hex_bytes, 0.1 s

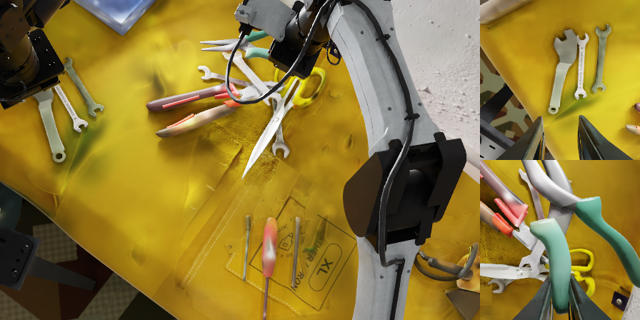R 176 743 383, -12 99 10, 41 -4 91, 16. L -197 715 296, -5 100 7, 84 1 54, 31. Camera 845, 14 95 27, 99 -14 0

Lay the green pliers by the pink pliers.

7657CC7F48077A5993FFF800800800800800800ABA
